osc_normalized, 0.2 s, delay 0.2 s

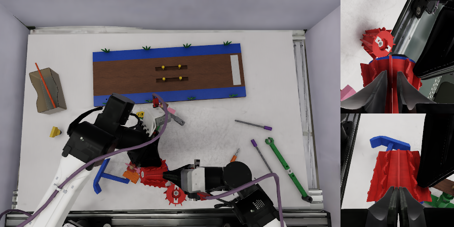R 220 -2 242, 0 98 -17, 100 0 0, 3. L 261 23 228, -22 -76 -61, -51 -44 74, 8. Camera 310 -6 841, 13 -1 -99, 0 -100 1

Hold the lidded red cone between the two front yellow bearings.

[0.000, 0.000, 0.000, 0.000, 0.000, 0.000, 0.58, 0.000, 0.006, -0.003, 0.013, -0.009, 0.003, 1.00]
